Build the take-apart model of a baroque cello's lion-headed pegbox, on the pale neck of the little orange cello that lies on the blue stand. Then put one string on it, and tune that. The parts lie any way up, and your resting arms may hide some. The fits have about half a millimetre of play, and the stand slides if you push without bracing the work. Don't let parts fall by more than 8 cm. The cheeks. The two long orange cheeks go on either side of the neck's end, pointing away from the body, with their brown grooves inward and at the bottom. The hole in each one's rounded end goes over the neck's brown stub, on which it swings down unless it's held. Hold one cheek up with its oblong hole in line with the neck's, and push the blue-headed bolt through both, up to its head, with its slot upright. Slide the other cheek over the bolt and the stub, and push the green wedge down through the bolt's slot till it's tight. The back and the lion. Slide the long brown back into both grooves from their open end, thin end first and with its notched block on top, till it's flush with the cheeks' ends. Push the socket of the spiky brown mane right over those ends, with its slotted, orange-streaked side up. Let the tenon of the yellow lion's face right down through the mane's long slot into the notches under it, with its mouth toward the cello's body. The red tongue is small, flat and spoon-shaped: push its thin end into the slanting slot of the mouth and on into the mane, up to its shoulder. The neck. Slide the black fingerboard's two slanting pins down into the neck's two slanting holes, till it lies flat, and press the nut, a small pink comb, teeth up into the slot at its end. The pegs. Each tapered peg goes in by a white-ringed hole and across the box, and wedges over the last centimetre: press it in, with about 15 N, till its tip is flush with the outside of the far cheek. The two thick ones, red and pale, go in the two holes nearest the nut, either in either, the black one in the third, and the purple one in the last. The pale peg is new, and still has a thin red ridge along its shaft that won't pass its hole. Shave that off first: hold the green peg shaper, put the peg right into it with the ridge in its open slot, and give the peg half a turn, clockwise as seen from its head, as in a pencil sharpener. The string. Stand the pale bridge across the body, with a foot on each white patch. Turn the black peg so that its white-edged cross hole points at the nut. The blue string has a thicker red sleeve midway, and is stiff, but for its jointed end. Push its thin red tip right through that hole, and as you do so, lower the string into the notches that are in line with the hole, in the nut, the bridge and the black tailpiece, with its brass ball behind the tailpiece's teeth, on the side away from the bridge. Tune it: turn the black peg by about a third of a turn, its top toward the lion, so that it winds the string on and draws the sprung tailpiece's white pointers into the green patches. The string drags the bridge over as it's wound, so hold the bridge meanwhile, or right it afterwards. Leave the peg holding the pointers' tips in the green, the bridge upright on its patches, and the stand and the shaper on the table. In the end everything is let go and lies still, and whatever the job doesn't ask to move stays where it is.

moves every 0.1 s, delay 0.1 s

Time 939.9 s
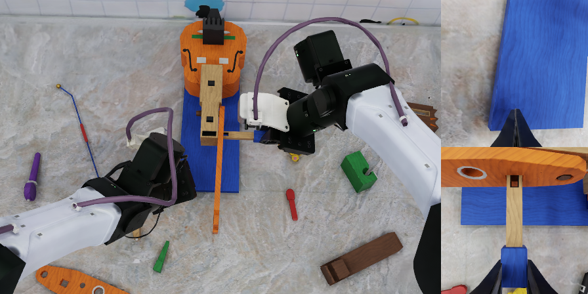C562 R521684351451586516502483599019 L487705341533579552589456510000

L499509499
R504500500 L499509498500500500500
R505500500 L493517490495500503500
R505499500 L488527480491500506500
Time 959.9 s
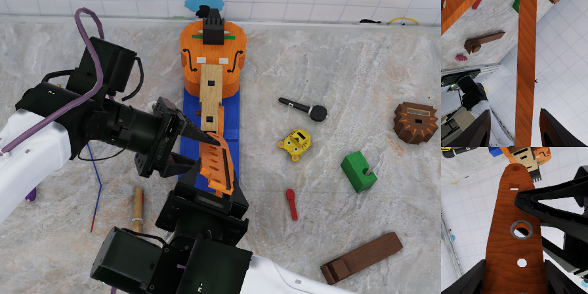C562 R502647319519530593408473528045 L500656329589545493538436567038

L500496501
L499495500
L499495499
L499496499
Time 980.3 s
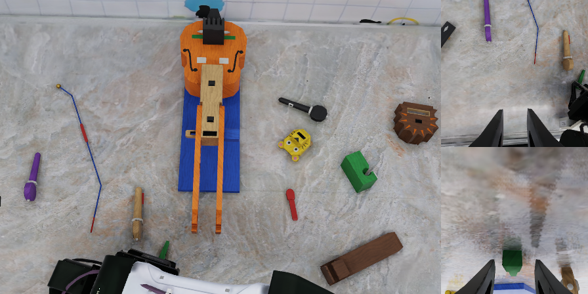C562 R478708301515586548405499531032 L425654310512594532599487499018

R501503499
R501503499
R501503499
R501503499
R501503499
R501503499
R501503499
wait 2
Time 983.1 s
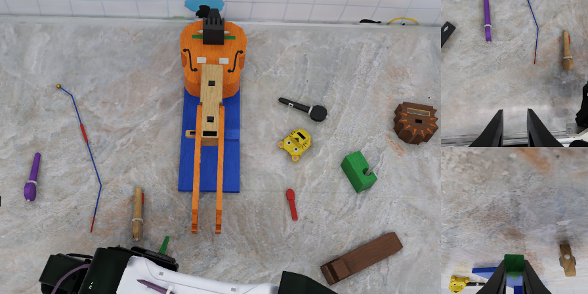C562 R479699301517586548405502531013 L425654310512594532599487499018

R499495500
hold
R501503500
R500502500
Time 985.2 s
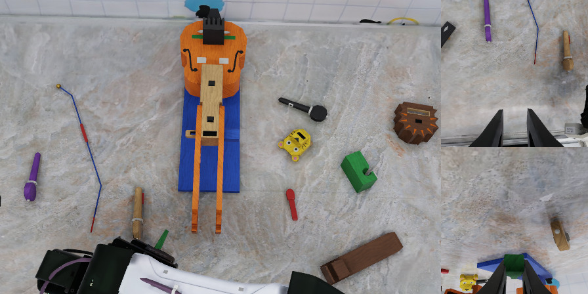C562 R477696304514584553413485547013 L425654310512594532599487499018

R492463534515533534490
R491461534515532536490
R491460533515532536490
R491459533514531538490
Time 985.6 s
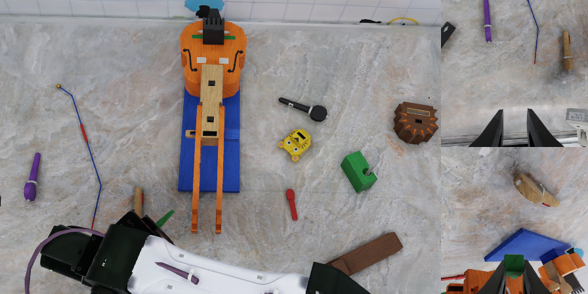C562 R477687313509579560442455568013 L425654310512594532599487498018

R491457533514531539490
R491455534515530541490
R492454534515530541490
R493455533515530542490
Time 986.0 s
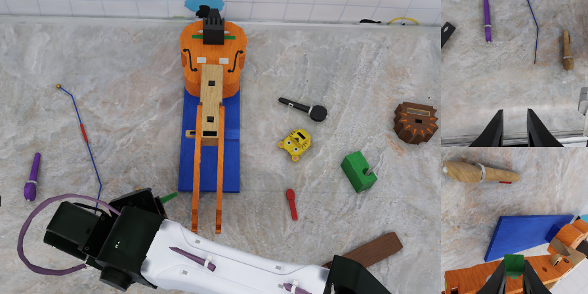C562 R476679321505573568480434573013 L425654310512594532599487498018

R494457533515530542490
R496458533515529543490 L515502514504509496500
R497458533515529544490 L529504527509519491500
R499459532515528545490 L545511539512529486500
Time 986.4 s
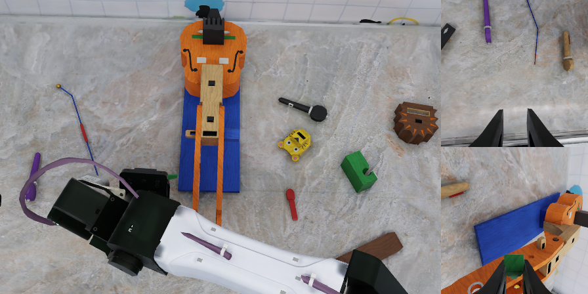C562 R476671329501566575523427564013 L428656313518593533598485490018

R502462531515528545490 L557514545513536482500
R503467530515527545490 L563515547514539480500
R504469530515527545490 L565514546514540478500
R505470529516526546490 L565514543514540478500
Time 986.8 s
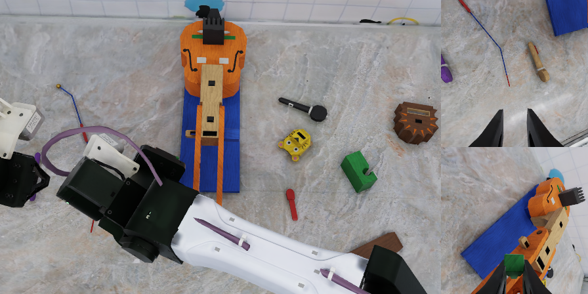C562 R478666335500559581557433548013 L442664325540587529587473460018

R506470529516526547490 L565513541513541477500
R508471528517525547490 L564513538512540477500
R509472527517524548490 L563510537512540476500
R511477525517522545490 L561504537513538476500
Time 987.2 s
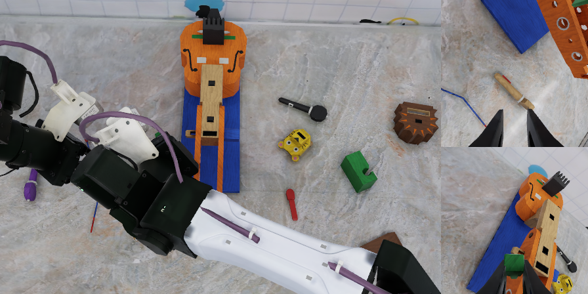C562 R482664342502548588588457521013 L461676338565575509556460428018

R512480523516521543490 L559502535512536476500
R510482520514517537490 L551501529509531479500
R509484517513514531490 L544501523506527481500
R507484513511510524490 L533498513502520485500
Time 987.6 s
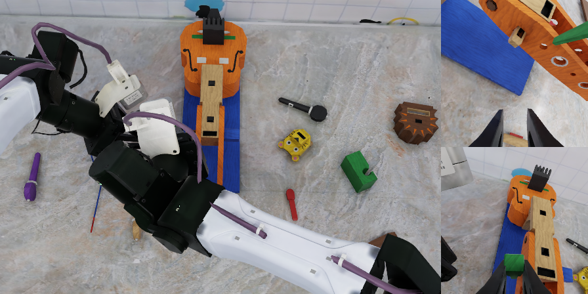C562 R485665346505542590597478505013 L474681351576565497528463412018

R505484511510507519490 L526496507499515488500
R504484510508505515490 L518493498497508491500
R504485509508504513490 L512491494495504493500
R504486509507503511490 L509490491494502494500
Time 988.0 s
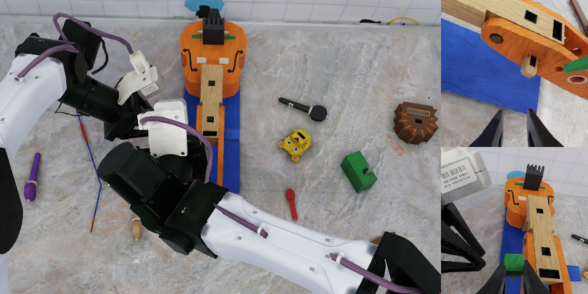C562 R486666347505540592599487500013 L479683355578562491517466408018

R504489508506503509490 L508491491494502495500
R504490508506502508490 L507491492494502495500
R505491508505502507490 L507491492494501495500
R504491507505502507490 L507492492494501495500
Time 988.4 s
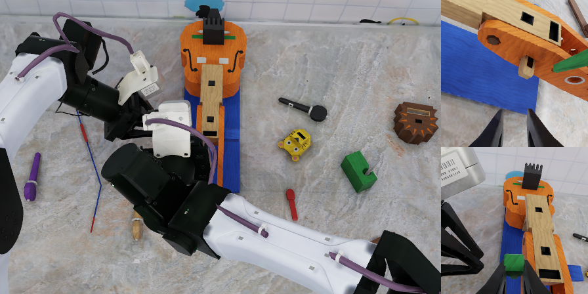C562 R488669348506539592599488499013 L479682355579561490516465408018

R503486507505502507490 L506494493494501495500
R501485507505502507490 L505496495496501497500
R501485507505502507490 L503498497497500498500
R501485506505502507490 L501499498
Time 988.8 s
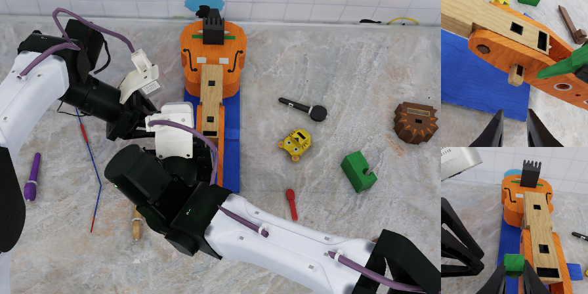C562 R488669348506539592599488499013 L481681353581557487514460409018

R501485506505502507490
R501486506505501507490
R500488504504501505490
R500492502503500503490
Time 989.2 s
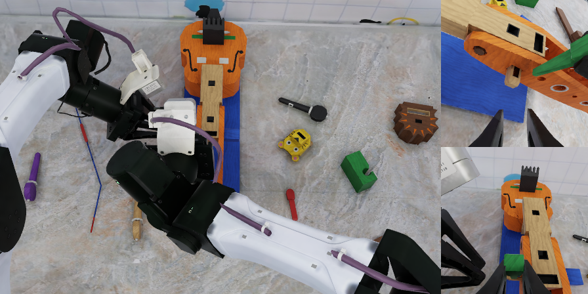C562 R489666349505536593600493497013 L481680353581557487513460409018

R499497501
hold
R499502499
R500502499
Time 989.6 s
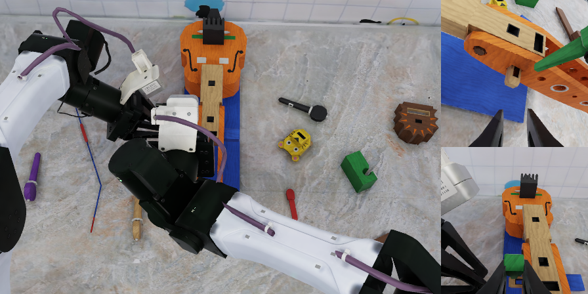C562 R488664350505535594600495497013 L481680353581557487513460409018

R500502499
R500502499
hold
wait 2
R499505502500500500490
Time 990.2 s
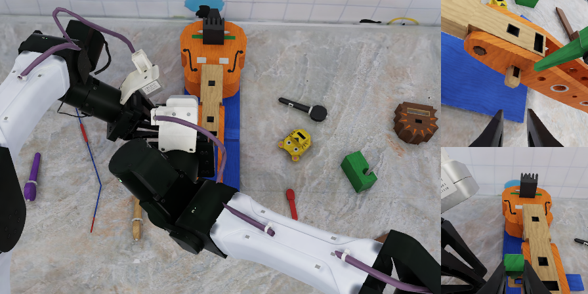C562 R488665350505535594600494497013 L481680353581557487513460409018

R499509504500500501490
R499513505
R499517505
R502519505
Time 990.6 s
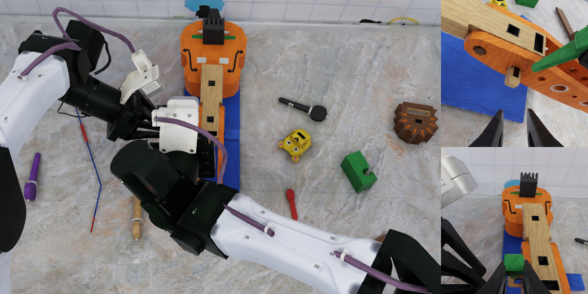C562 R489666350505534594600495497013 L481680353581557487514460410018

R504520504499500499490
R502517504
R499512504
R497508503
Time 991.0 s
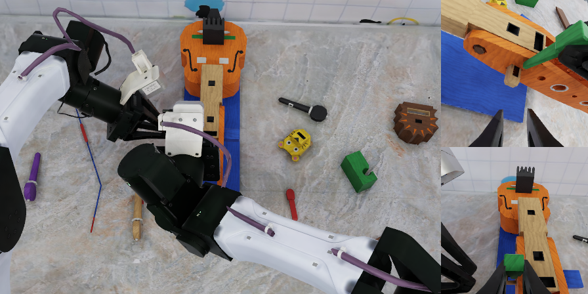C562 R490669350505534594600494496013 L481681353581557487514459410018

R497509503
R497510503
R497510502
R498510502
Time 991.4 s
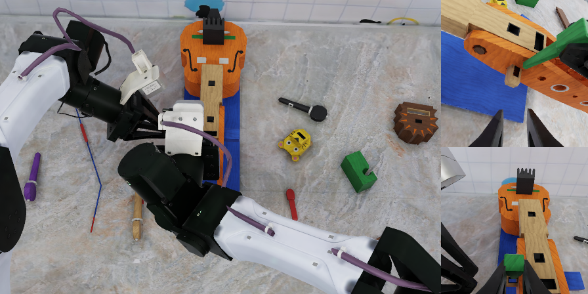C562 R490668351505534594600495496013 L481681353581557487514460410018

R498510502
R498510502
R498510501
R498506500
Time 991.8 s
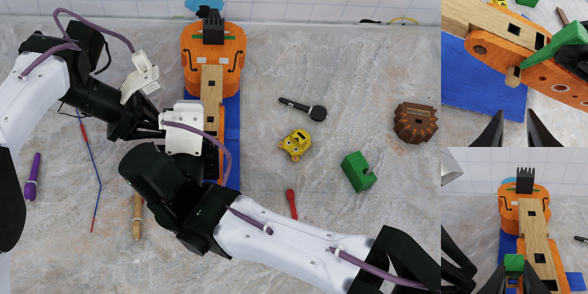C562 R490670351506535594600494496013 L481681353581557487514460409018

R498502500
hold
hold
hold
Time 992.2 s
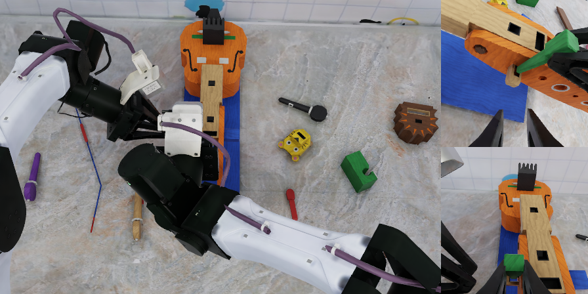C562 R490671351505535594600494497013 L481681353581557487514460409018

R499501500
R499502500
R499502500
R500502500
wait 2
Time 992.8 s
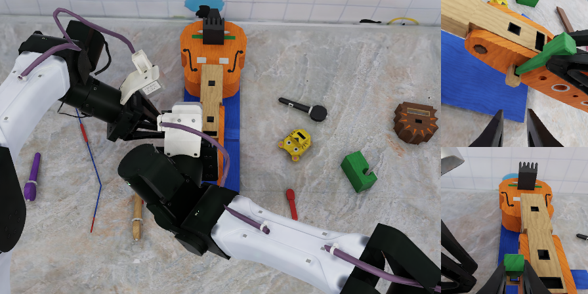C562 R490671351505535594600495497013 L481681353581557487514460409018

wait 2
R500502500
R500503500
R500503500
R500502500
R500502500
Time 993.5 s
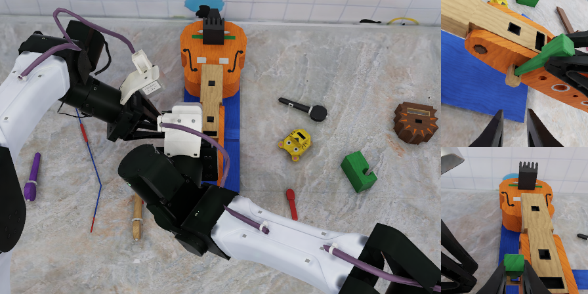C562 R490672351505535594600495497013 L481681353581557487514460409018

R499502501
R500508502
R500513502
R500513502
R500512502
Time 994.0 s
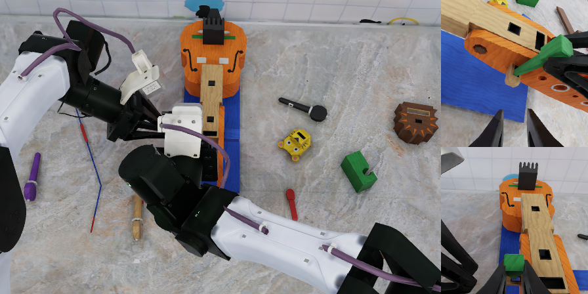C562 R490672351505534594600495496013 L481681353581557487514460409018

R500512502
R500512502
R500512502
R500512502
R500513501
R500512501
R500508501
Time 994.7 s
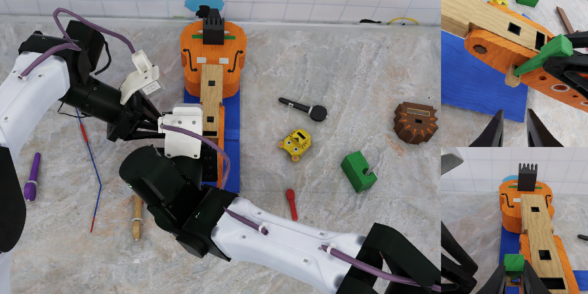C562 R490672351505533594600496496013 L481681353581557487514460409018

R501503500499500499490
R499498498
R497494496500499500490
R497494497
R497494497
R499495498
R501496499499500499490
R501496499
R501496499
R501496499
R501496499
R501496499
R501496499
R501496499
R500496499
R499494500
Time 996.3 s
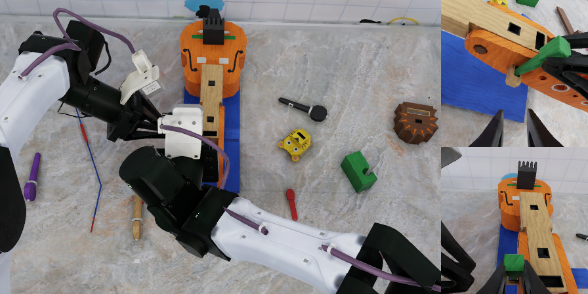C562 R490672351505535594600494497013 L481681353581557487514460409018

R499495500
R499495500
R499495500
R499495500
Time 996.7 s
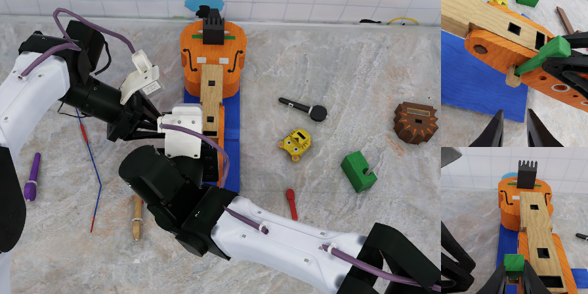C562 R490672351505535594600493497013 L481681353581557487514460409018

R499495500
R499495500
R499495500
R499496500
R500496500
R500496500
R500496500
R500496500
R500496500
R500497500
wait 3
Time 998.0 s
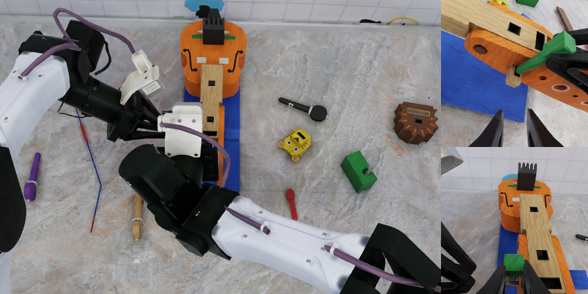C562 R490671351505535594600494497013 L481681353581557487514460409018

hold
R499500500501499500490
R498500500502499500490
R499502500
R501505500
R503507499
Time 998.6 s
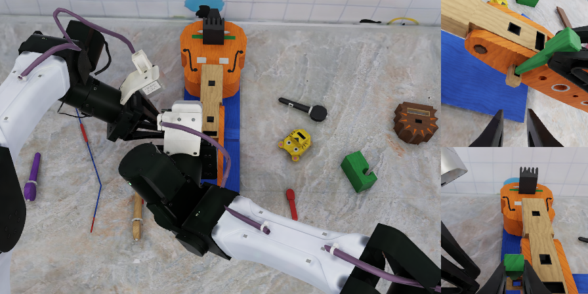C562 R489669352504532595600497497013 L481681353581557487514460409018

R504509498499500497490
R504510498498500496490
R504510498498500496490
R504511498498500496490
R504512498498500496490
R504512498498500496490
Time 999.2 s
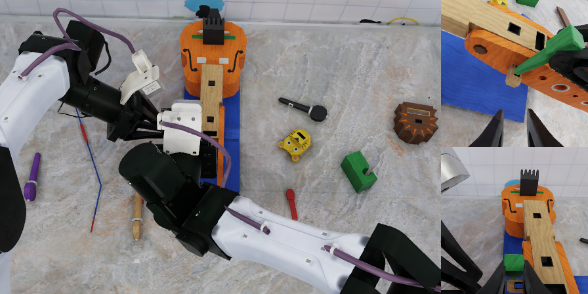C562 R489670352504533594600496497013 L481681353581557487514460409018

R503509498499500497490
R501508499
R501507500500500499490
R501511502500500499490
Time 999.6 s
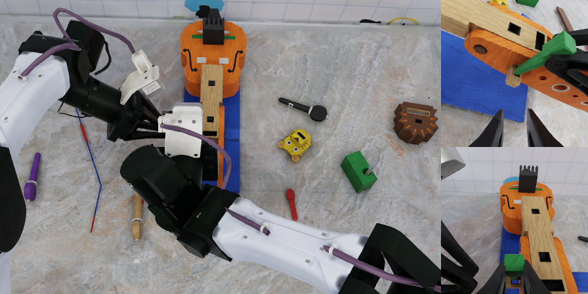C562 R490671351504533594600495497013 L481681353581557487514460409018

R500516502
R500516502
R499514502
R500514502498500498490
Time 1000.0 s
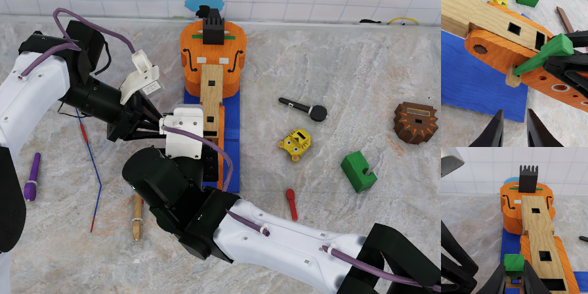C562 R490672351504532595600497497013 L481681353581557487514460409018

R500514502498500497490
R500514502498500497490
R500514501498500497490
R500514501498500497490
R500514502498500497490
R500513501498500497490
R500513501498500497490
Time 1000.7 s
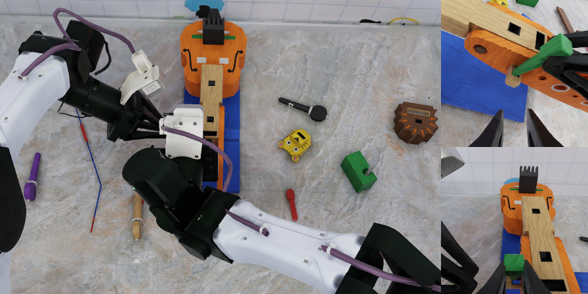C562 R490671352504531595600497497013 L481681353581557487514460409018

R500513500497499497490
R500513500497499497490
R500513500497499497490
R500507500498499498490
R500501499499500499490
R498496498499499500490
R496490496500499501490
R496491496
R496491496
R498493496498499499490
R500494495496499497490
R500494495496499497490
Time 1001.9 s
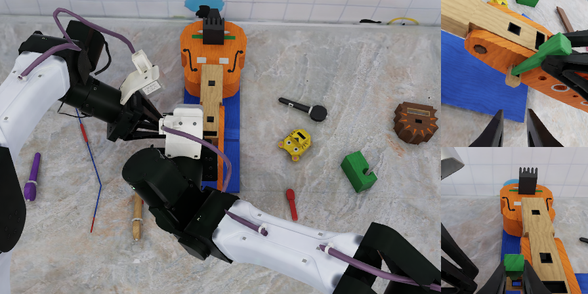C562 R490671352505531595600496497013 L481681353581557487514460409018

R500494495497499497490
R499494495
R499494495
R499494495
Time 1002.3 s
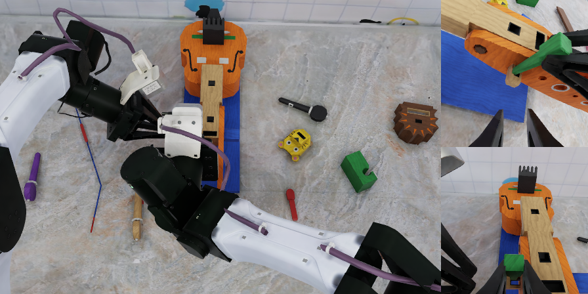C562 R490672352505532595600495497013 L481681353581557487514460409018

R500494496
R500494497
R500494497
R500494497
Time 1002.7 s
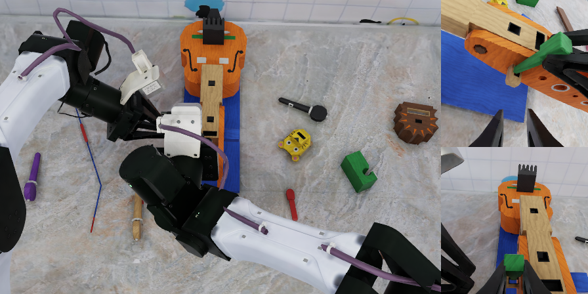C562 R490672352506533594600492497013 L481681353581557487514460409018

R499494497
R499494498
R498492499501499503490
R498492499501499503490
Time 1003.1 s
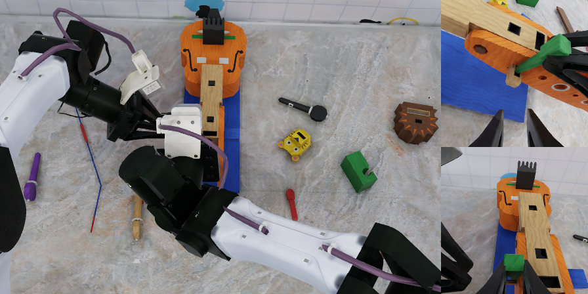C562 R490672351506535594600491497013 L481681353581557487514460409018

R498492499501499503490
R498493499501499503490
R498493500
R499496501
hold
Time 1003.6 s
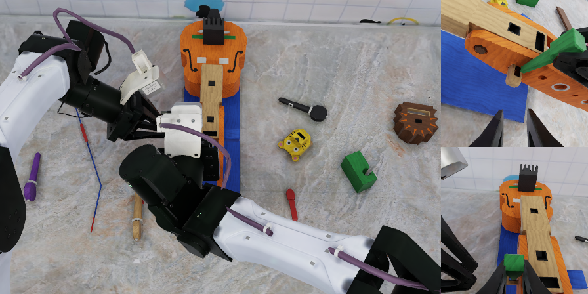C562 R490670350504535594600493498013 L481681353581557487514460409018

R500502502
R500502502
R500502502
R500502502
R500502502
R500502501
R501502501
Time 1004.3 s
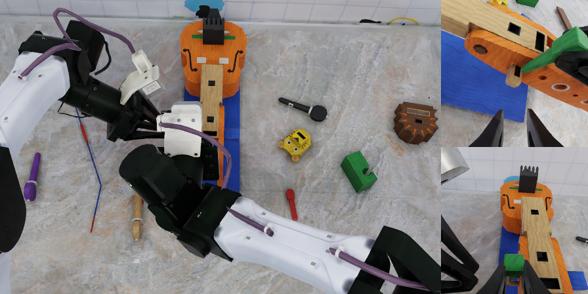C562 R490669351504534594600494498013 L481681353581557487514460409018

R501503501
R501503501
R501504500
R501504500
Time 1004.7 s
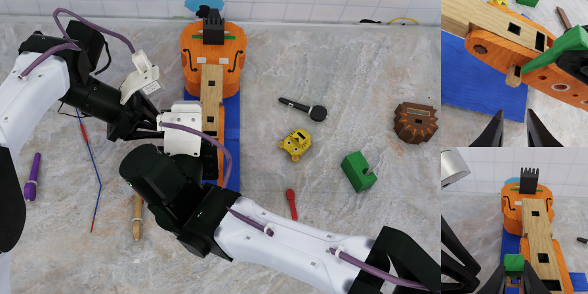C562 R489669351503534594600495498013 L481681353581557487514460409018

R503506501
R505509503
R504509502
R501506501
R500503502
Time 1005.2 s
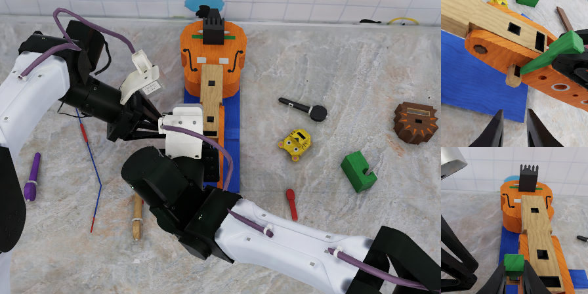C562 R490671350503534594600495498013 L481681353581557487514460409018

R500503502
R501504501
R501504501
R501504501
R501504501
R501504501
R501504501
R501504501
R500503501
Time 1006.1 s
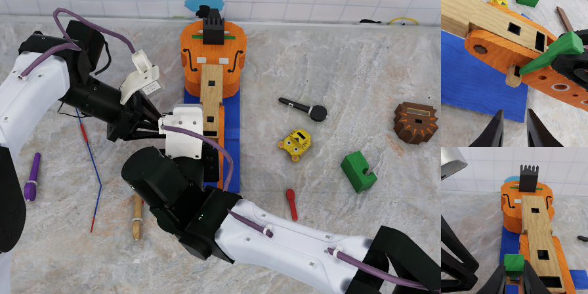C562 R490671351503534594600495498013 L481681353581557487514460409018

hold
hold
hold
hold
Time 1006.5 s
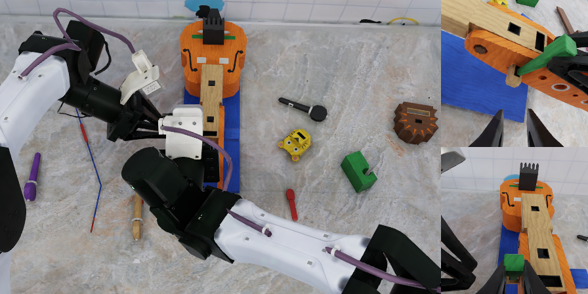C562 R490672351504534594600494498013 L481681353581557487514460409018

R500500501
R499501501
R500502501
R499502500
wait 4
R499502500
R499502500
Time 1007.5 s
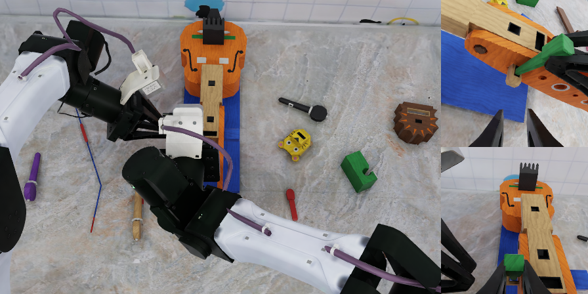C562 R490672351504534594600494498013 L481681353581557487514460409018

R500502500
hold
R499501501
R498501501501501500490
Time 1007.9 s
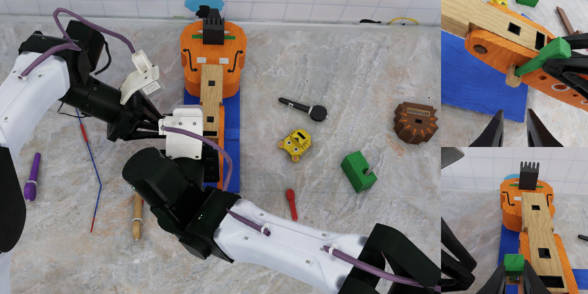C562 R490672351504534594600494498013 L481681353581557487514460409018

R498507502
R499511503
R499508502
R498505501
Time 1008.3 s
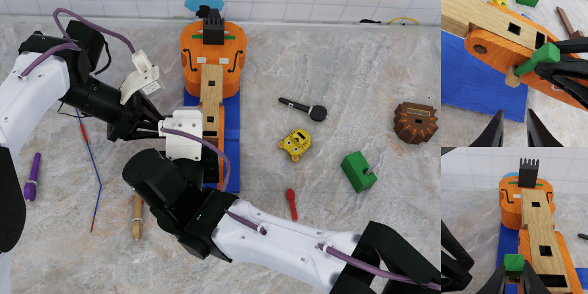C562 R490675352505534594600493497013 L481681353581557487514460409018

R498500500
R498500500
R498500500
R498500500
hold
R498500500
R498500500
hold
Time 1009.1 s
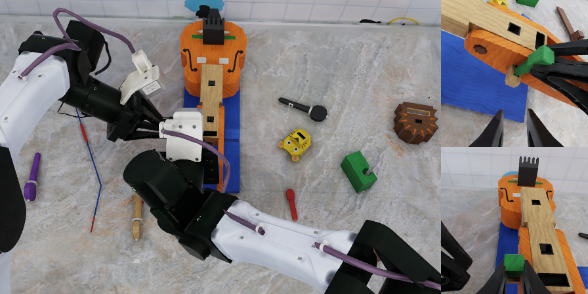C562 R490675352505533594600493497013 L481681353581557487514460409018

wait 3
R497500498499499500514
R495500497499498500509
R496500497499498500507
R499500498
R502499486498501498500
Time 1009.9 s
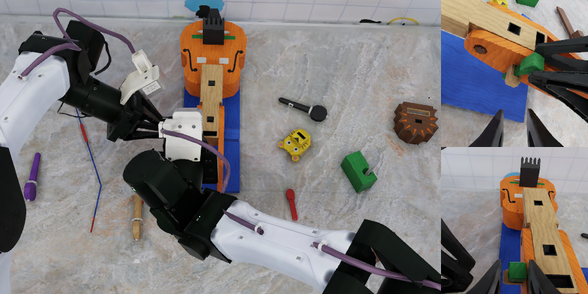C562 R489675352504533594600495498022 L481681353581557487514460409018

R505497473497502496500
R508493461494501493500
R511488450491500490500
R514479458478499492500
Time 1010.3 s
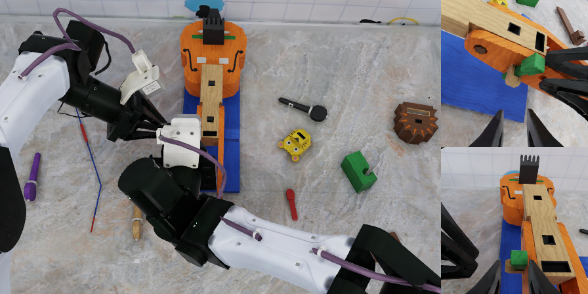C562 R488677343503538592600491500022 L481681353581557487514460409018

R520468473469501495500
R519466494464503502500
R522475505462504505500
R524499506463504501500
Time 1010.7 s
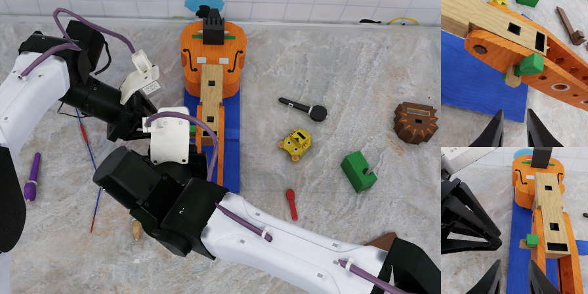C562 R486663344498557582600500502022 L481681353581557487514460409018

R520519504465502497500
R516523498472501495500
R513512496479501496500
R511498495488502498500
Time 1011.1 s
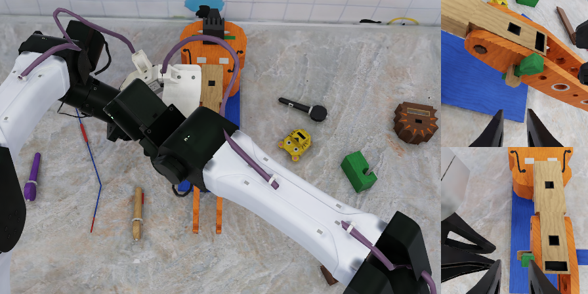C562 R487668351498576565600503500022 L481681353581557487514460409018

R509490497495502500500
R513499495496502498478
R515508495496502496478
R515508495497502496493
